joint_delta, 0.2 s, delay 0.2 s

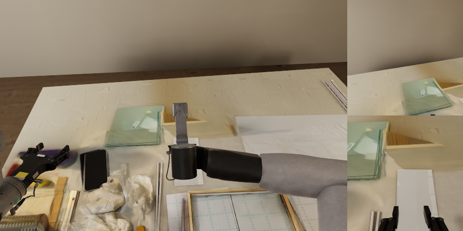R joints 93 24 -93 -97 134 8 -79, 558 -33 117, 72 -5 -69, -7 -100 -1, 39. L joints 8 53 -34 -129 -72 54 4, 469 326 256, 94 -25 -25, -26 -97 0, 70. Camera 6 17 780, 73 -3 -68, -7 -100 -3

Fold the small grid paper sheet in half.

done
